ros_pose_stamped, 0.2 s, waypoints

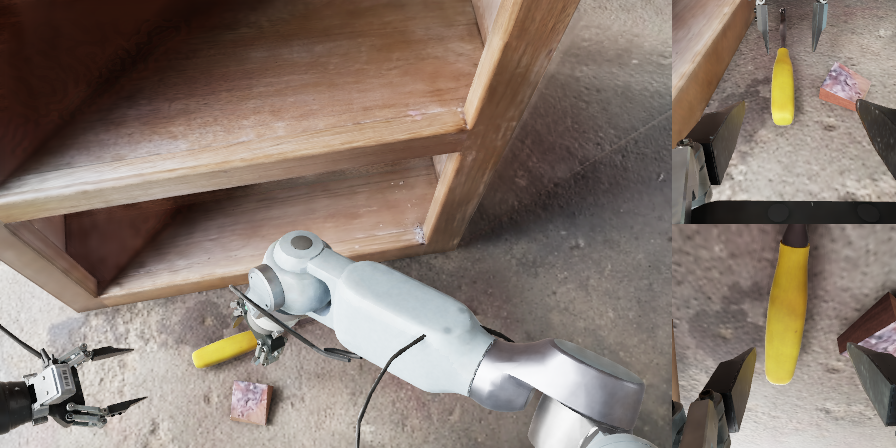R 341 115 65, -8 34 -94, -91 -41 -7, 62. L 296 269 133, 23 -85 -47, -97 -26 0, 72. Camera 103 -3 1212, 34 -3 -94, -10 -99 0
right_pose: {position: {x: 0.3405, y: 0.1150, z: 0.0654}, orientation: {x: -0.829, y: 0.529, z: 0.130, w: 0.125}}
right_gripper: {position: 0.0621}
left_pose: {position: {x: 0.2961, y: 0.2693, z: 0.1329}, orientation: {x: 0.681, y: -0.522, z: 0.407, w: 0.314}}
left_gripper: {position: 0.0716}

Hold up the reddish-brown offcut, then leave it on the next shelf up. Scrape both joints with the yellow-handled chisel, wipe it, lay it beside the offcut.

right_pose: {position: {x: 0.3304, y: 0.1140, z: 0.0694}, orientation: {x: -0.872, y: 0.457, z: 0.107, w: 0.135}}
right_gripper: {position: 0.0668}
left_pose: {position: {x: 0.2964, y: 0.2698, z: 0.1333}, orientation: {x: 0.682, y: -0.520, z: 0.408, w: 0.313}}
left_gripper: {position: 0.0705}
